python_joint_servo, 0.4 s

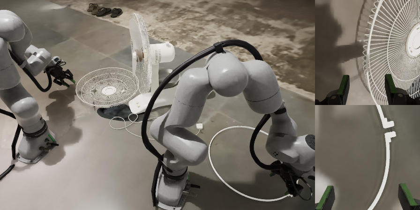R joints -24 15 -54 -140 31 148 -49, 89 -879 78, 6 -3 -100, -79 -61 -3, 90. L joints -24 1 45 -149 -56 140 42, 431 474 100, 24 -46 -85, 40 -75 52, 54. Camera -518 -479 1008, 70 22 -68, 31 -95 0
right.servo_j([-0.416, 0.265, -0.939, -2.452, 0.534, 2.589, -0.849])
right.gripper.move(0.090)
left.servo_j([-0.412, 0.023, 0.777, -2.601, -0.970, 2.439, 0.725])
left.gripper.move(0.054)

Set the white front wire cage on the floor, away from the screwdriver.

right.servo_j([-0.616, 0.527, -0.773, -2.295, 0.706, 2.567, -0.946])
right.gripper.move(0.091)
left.servo_j([-0.415, 0.023, 0.779, -2.600, -0.974, 2.437, 0.728])
left.gripper.move(0.055)
